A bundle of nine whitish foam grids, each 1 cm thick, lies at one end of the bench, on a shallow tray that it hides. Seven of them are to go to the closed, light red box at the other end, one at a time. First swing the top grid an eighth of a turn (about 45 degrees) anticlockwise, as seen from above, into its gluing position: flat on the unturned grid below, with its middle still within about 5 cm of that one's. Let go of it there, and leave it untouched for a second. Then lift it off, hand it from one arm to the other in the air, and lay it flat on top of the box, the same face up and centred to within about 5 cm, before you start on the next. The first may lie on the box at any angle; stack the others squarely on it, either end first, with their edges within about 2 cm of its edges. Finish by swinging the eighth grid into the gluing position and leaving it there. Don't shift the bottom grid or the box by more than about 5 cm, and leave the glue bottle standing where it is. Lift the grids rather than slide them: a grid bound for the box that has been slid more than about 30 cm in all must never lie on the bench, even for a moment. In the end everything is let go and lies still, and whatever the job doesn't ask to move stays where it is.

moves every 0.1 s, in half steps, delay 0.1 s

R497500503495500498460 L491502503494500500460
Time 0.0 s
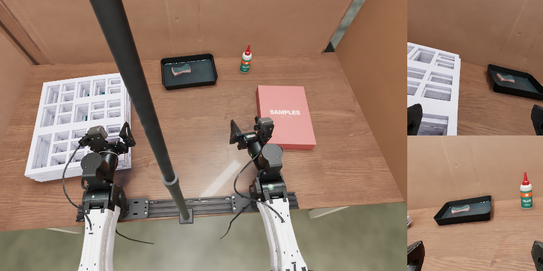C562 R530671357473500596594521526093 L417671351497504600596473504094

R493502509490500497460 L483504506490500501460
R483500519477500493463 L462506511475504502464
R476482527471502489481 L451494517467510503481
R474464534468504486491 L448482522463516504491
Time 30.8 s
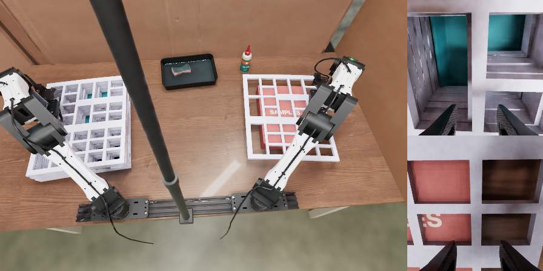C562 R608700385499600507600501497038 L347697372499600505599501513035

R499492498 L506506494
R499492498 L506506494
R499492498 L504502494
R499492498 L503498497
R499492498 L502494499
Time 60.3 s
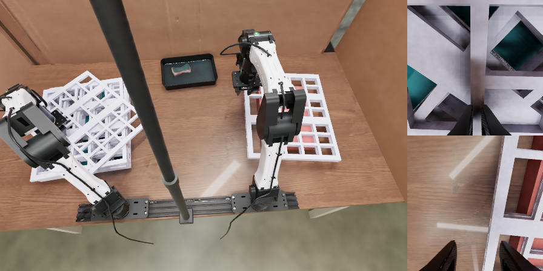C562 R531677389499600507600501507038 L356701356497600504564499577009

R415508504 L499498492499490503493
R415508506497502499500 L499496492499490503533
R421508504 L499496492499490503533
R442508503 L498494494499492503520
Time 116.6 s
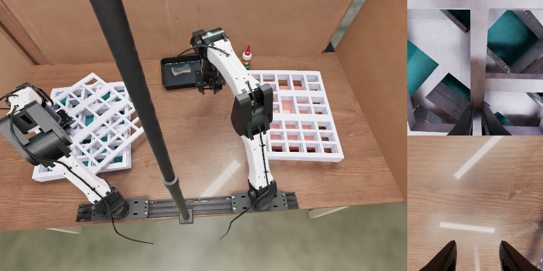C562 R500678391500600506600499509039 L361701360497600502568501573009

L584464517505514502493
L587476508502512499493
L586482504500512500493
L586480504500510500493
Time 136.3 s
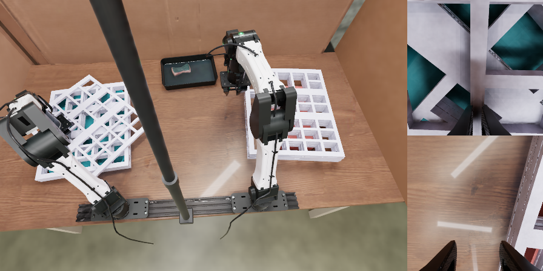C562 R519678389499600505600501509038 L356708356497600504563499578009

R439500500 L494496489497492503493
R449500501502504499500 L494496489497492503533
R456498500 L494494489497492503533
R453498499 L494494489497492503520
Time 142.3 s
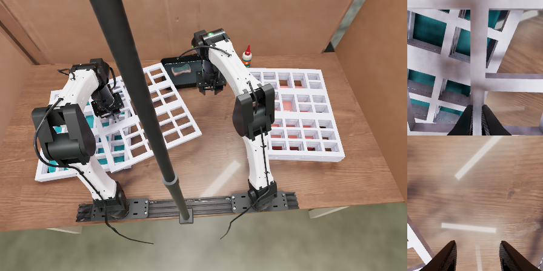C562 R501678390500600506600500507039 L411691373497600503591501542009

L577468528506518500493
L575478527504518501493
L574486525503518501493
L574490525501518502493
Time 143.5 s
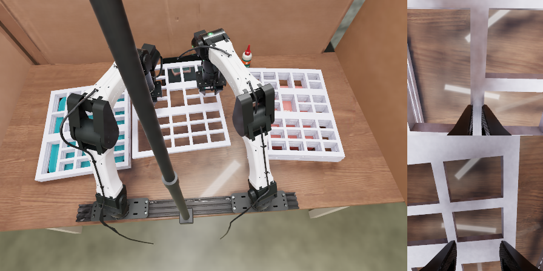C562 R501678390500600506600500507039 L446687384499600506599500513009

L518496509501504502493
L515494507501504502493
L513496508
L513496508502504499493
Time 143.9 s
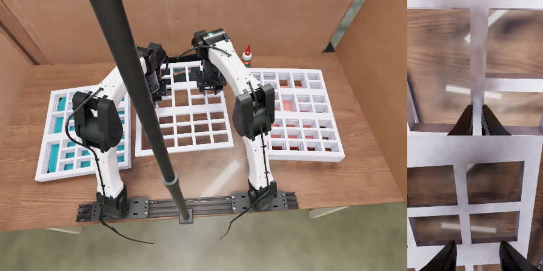C562 R501678390500600506600500507039 L449687385499600505599500510009

L513496508501504502493
L511496507
L506496504
L501496502
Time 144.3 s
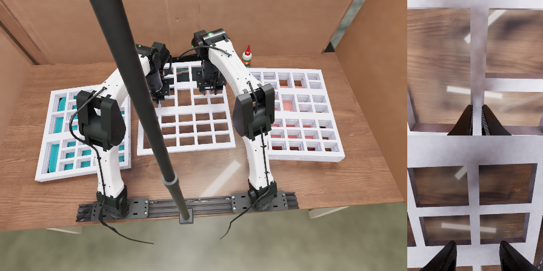C562 R501678390500600506600500507039 L451687386499600505600501508009

L497494503
L497494503
L497496503
hold
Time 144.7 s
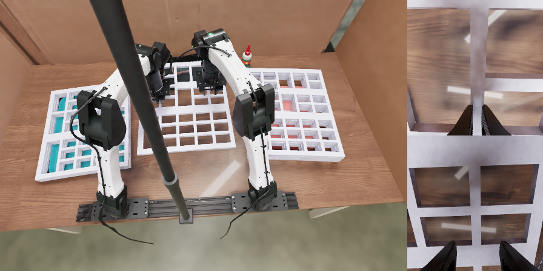C562 R501678390500600506600500507039 L451686386499600506600501508009

hold
hold
hold
R499514498500498500500
R501526496
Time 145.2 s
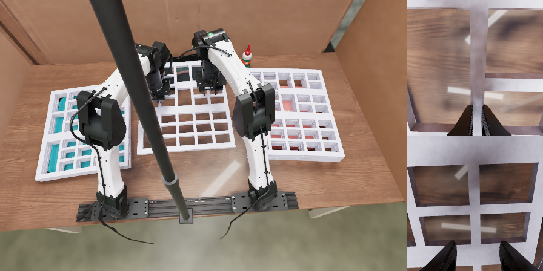C562 R501678390500600506600500507039 L451686386498600506600501508009

R501530496
R499512496
R497500499505496502500
R498496501505496502500
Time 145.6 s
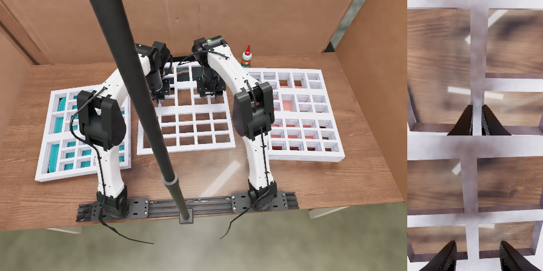C562 R502685389502600502600498507039 L451686386498600506600501508009

R498496501508496504500
R499498503508498504500
R498498501508498504500
R498490501508498504500
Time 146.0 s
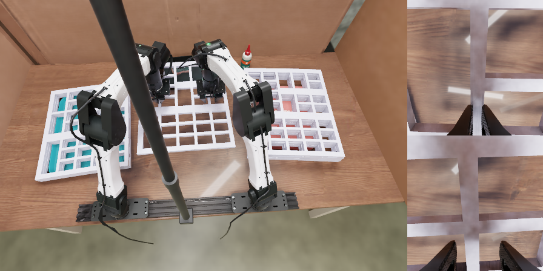C562 R502689389502600502600498507039 L451686386498600506600501508009

R498482501508498504500
R497478503508498504500
R497476503508498504500
R497476503508498504500
R497476503508498504500
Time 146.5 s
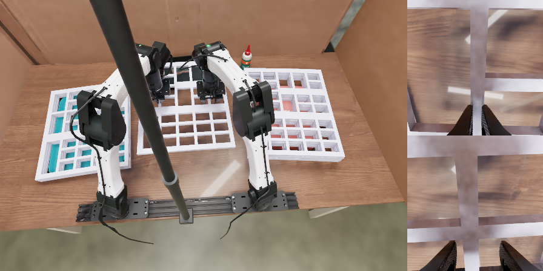C562 R502690388502600501600498507039 L451686386498600506600501508009

R497478503508498504500
R497486503505498502500
R499494503
hold
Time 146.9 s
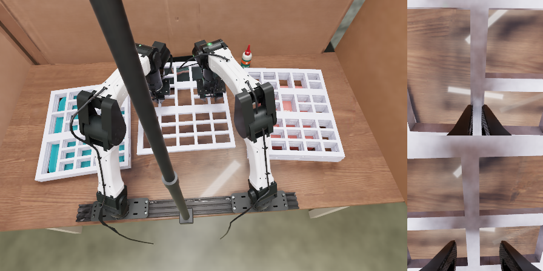C562 R502687389500600505600499508039 L451686386498600506600501508009

hold
hold
R499502503500500500462
R499502503500500500462
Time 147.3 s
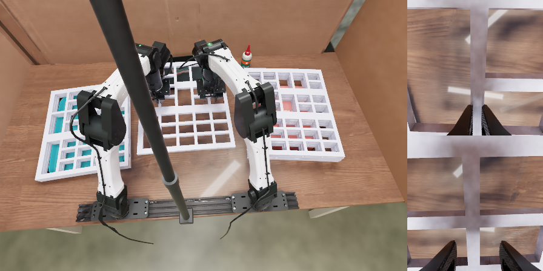C562 R501687389500600505600500509014 L451686386499600506600501508009

R501502502500500500487
R505502502501500497492
R505502502501500497492
R505502502501500497492
R505502502
R505502502
R505502502 L500500500502502499527
R505502502 L500498500502502499527
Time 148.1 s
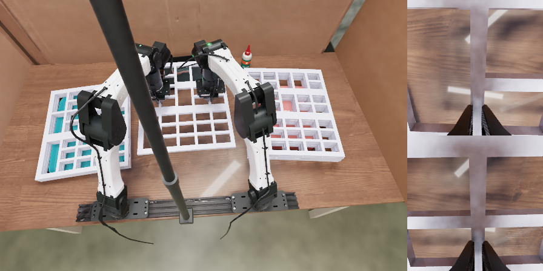C562 R501687389500600505600500509009 L451686386498600506600501508017

R503502501 L499500496500500500518
R499502496
R497502497
R497502497
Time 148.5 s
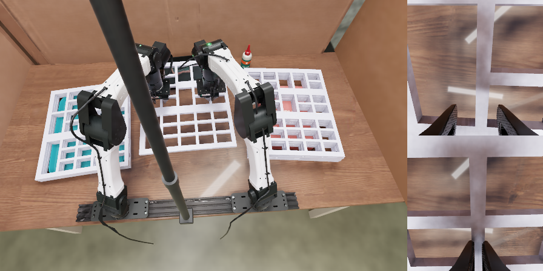C562 R502687389502600506600498509009 L451686386498600506600501508035

R497502497 L499484496
R497502497 L499468496
R497502497 L501452502
R499502496 L504442511506500498500
R509502497 L495458510
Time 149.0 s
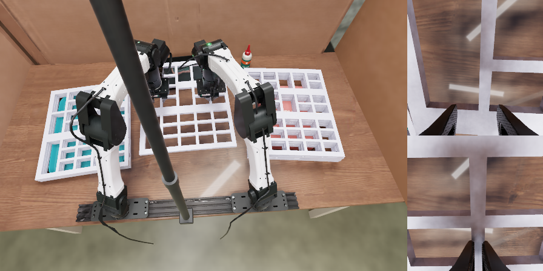C562 R502687389502600506600498509009 L451681385498600504600502508035

R518502498 L486478507
R544498498499502503492 L460492499
R570490499 L434494498
R587482500503504503492 L414494490
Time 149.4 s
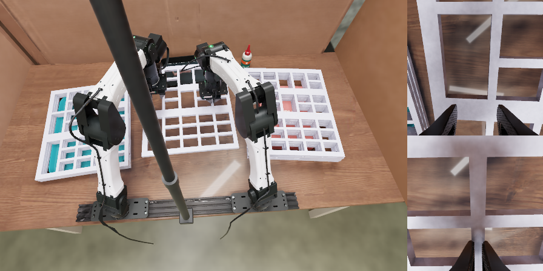C562 R507690388502600502600498508009 L446679385498600504600502509035

R587480500505502502492 L413488486
R583484497 L417486486503502497500
R582488497 L419488486503504497500
R583490497503498501492 L421496485503504497500
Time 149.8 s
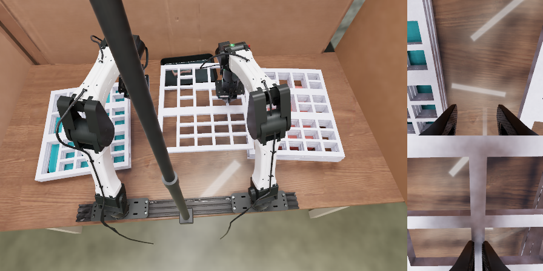C562 R522689388501600503600498504009 L430678383497600504599503511035

R583490497 L423500484503504497500
R583490497 L423506484503504497500
R582490497505496502492 L423508484503504497500
R582490497505496502492 L423514484502504495500
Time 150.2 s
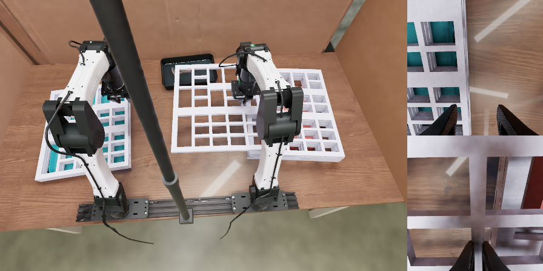C562 R537689387501600503600499502009 L415680381496600504599503512035

R581490495 L425518484502506495500
R552490497 L454510488502506495500
R552492497503496501492 L457512487502506495500
R561492498 L450516490502506495500
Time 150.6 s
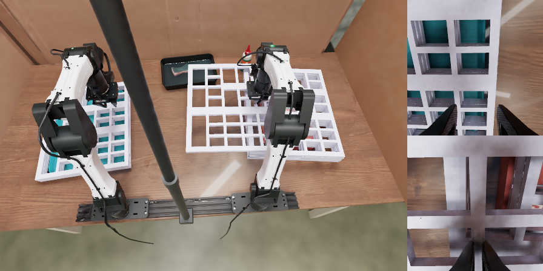C562 R548689387501600503600499502009 L405683379496600504599503512035

R548492498 L458512489502504495500
R557492499 L452516489
R561494500504498501492 L446524491502504495500
R549494502 L458520489
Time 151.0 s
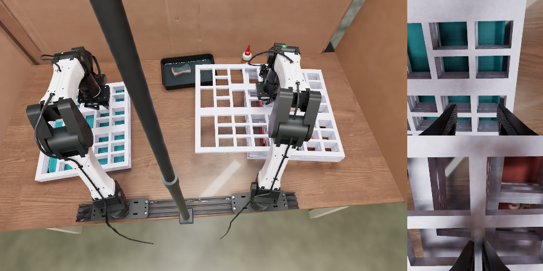C562 R558689386500600503600500501009 L394686378496600505599503512035

R558494501 L454526488
R562496502503498501492 L448534490500504494500
R550496504 L457532492500502494500
R558496508 L451540487497502492500
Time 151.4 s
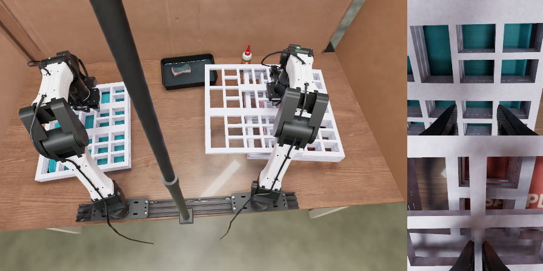C562 R567689385500600504600500500009 L386688377495600507599504513035

R565498511503498501492 L447546489495504493500
R555500511 L459542491495502493500
R560504507 L454544488495502493500
R564502508 L446542491497502492500
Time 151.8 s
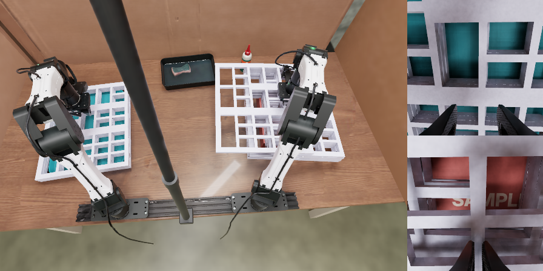C562 R577689385501600506600499499009 L376692375495600506599504513035

R551502508499498503492 L457536492497502492500
R559504505 L449534494500502494500
R567504504499500503492 L441528501504504494500
R553502505 L453522506504504494500
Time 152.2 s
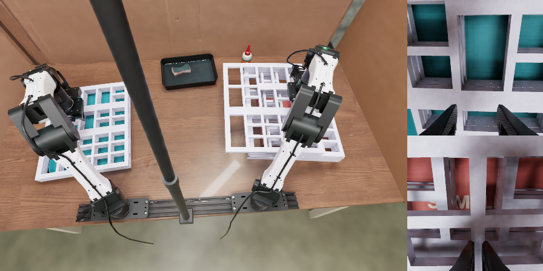C562 R586689385501600506600499498009 L368697372497600503599503514035

R560504503 L442520505505502496500
R565502503 L437516509505502496500
R551504506 L449510511507502495500
R554506503 L449512505505502496500
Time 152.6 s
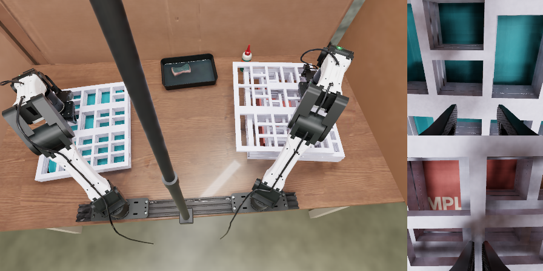C562 R598689385501600506600499497009 L357701370497600503599503515035

R547504503499498503492 L456508507505504496500
R551504506 L454508507505502496500
R539504503 L466508505504502494500
R531510504 L474508505504502494500
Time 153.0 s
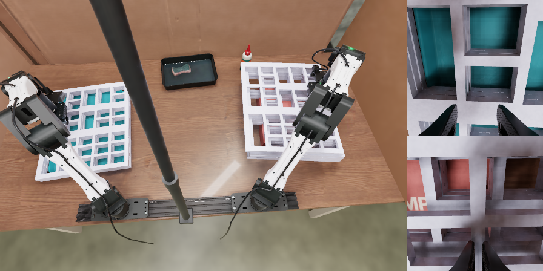C562 R604689385501600506600499497009 L350701370496600504599504514035

R525512504 L479506505504502494500
R520514504499500504492 L481504507504500494500
R514518504 L488504508504500494500
R508520504 L494506508504500494500
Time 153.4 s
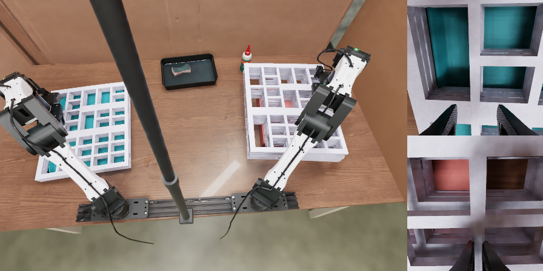C562 R607690385501600506600499497009 L347701370496600504599504514035

R503522503 L499506509504500494500
R503528501 L499506509502500495500
R502534499 L499506509502500495500
R499530496496500506492 L499506509502500495500
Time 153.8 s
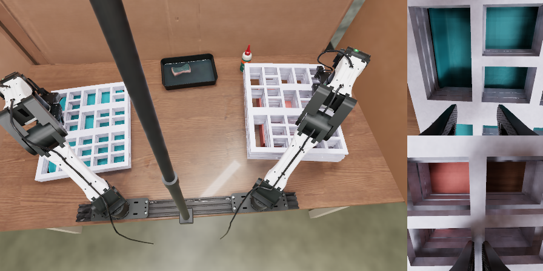C562 R608692385501600507600499497009 L347702370496600504599503513035

R499524496496500506492 L500506506502500495500
R499520498 L501502504
R499520498
R499520498
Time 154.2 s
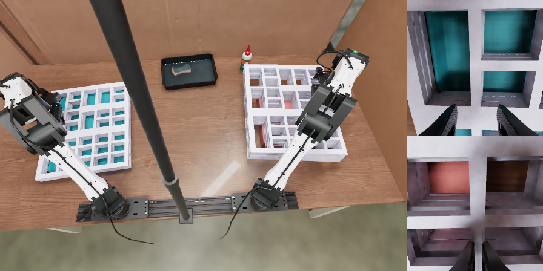C562 R608692385501600506600499497009 L347702371498600505599501513035

R499520498
R501518497
R501510497
hold
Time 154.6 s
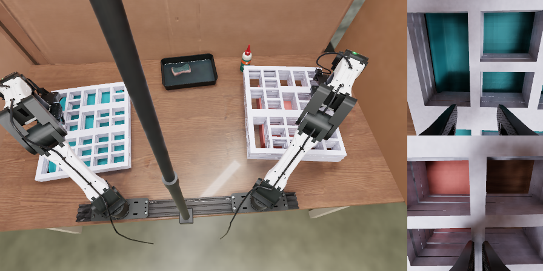C562 R608694385499600505600501497009 L347702371499600506599501513035

hold
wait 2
R500502500500502500531
R500502500500502500531
R500500500500502500520
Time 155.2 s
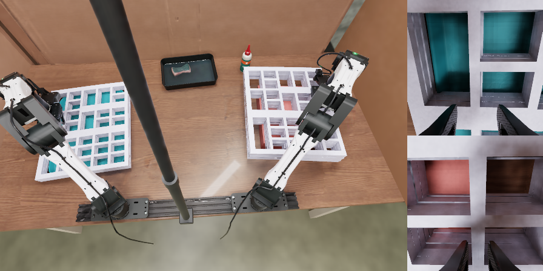C562 R608694385499600505600501497028 L347702371499600506599501513035

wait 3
R500486500 L498514501
R500476500 L496524501500498500500
R503468503 L497532499
R507470508 L501526496
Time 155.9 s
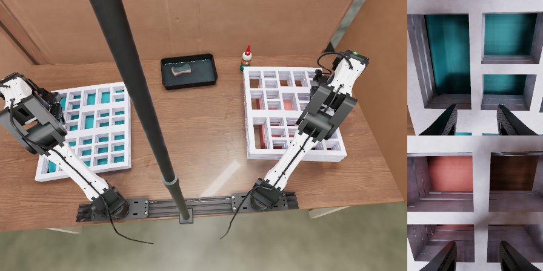C562 R607693384498600504600503497038 L346704372498600506599501513035

R507472508505500496500 L506528492
R506474506 L509530490
R506470506 L509534490
R507470508 L511536488
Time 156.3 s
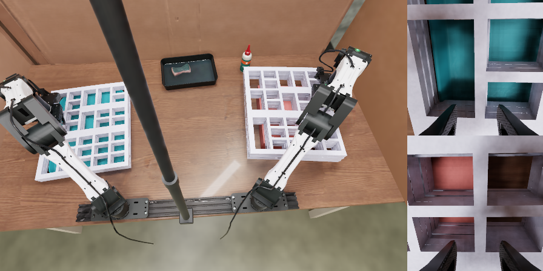C562 R608690384498600504600502497038 L345705372497600507599502514035

R505470507 L511536488
R505474507 L511534488497498497500
R505480507 L511526488
R505486507 L511520488496498495500
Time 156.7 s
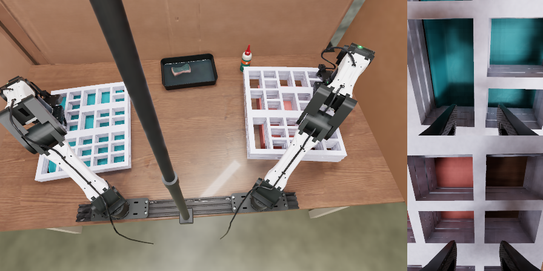C562 R608688384498600505600502497038 L345708372497600507599502514035

R505490507 L509516490
R504490505 L509516490
R504490505 L509514490
R501492502 L508512493
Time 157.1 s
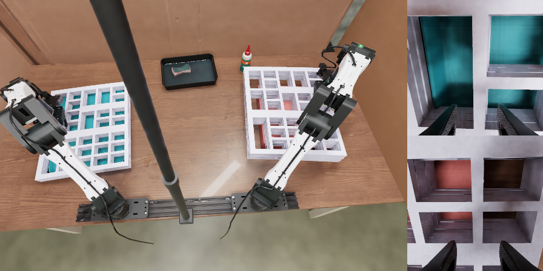C562 R608687385499600506600501497038 L346709371498600506599501514035

R501496502 L505508496
L504504499
L502504499
hold
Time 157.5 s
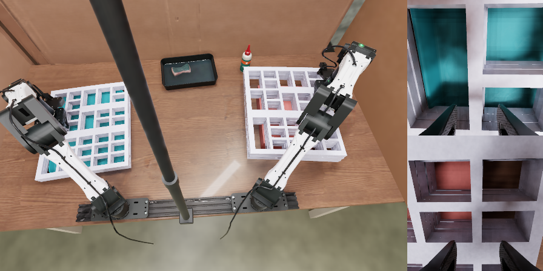C562 R608686385499600506600501497038 L347710371499600505599500514035

hold
R489500499 L500500500500500500465
R479498501 L500500500500500500465
R449498499 L500500500500500500490
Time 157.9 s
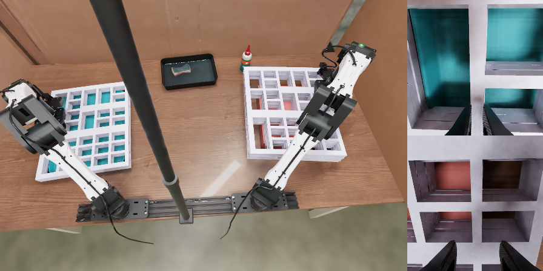C562 R608687385499600505600502497038 L347710371499600506599500514009

R426494500500498500500 L500500500498500501493
R405480507 L500500500498500501493
R403466508506498494500 L500500500499500503493
R406464505506500494500 L500488500
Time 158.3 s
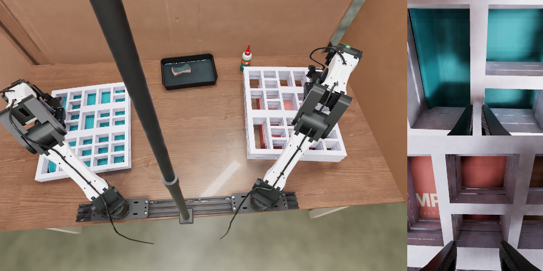C562 R595688385497600503600503499038 L347710371499600506599500515009

R410470502504500494500 L500476500
R411474501504500494500 L499468498501496502493
R411476501504502494500 L497460497501490502493
R411474501504502494500 L499462485501474504493
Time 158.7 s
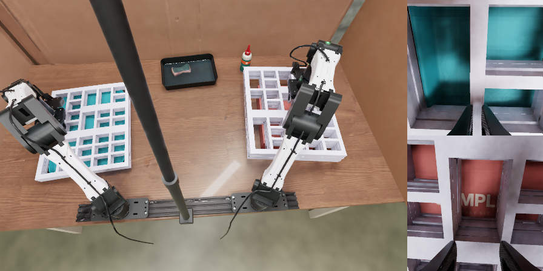C562 R582686386497600503600503502038 L347710370500600505599499515009

R411472501504502494500 L500466475502460506493
R413474500505502496500 L505468465502450506493
R415474498505502496500 L507468458502444506493
R414476496502502495500 L507470458502442506493
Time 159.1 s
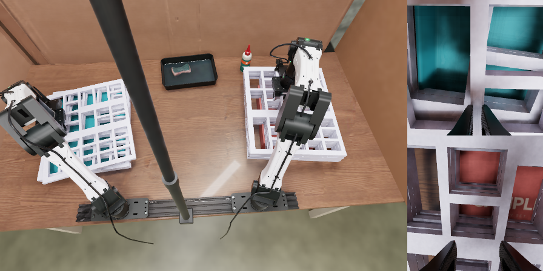C562 R567684388497600504600503504038 L349709367501600504595498531009

R413476494502502495500 L509470459503440508493
R413476492502504495500 L512470462503440508493
R415476491502504495500 L515470463501440508493
R415476491502504495500 L515474465501440508493
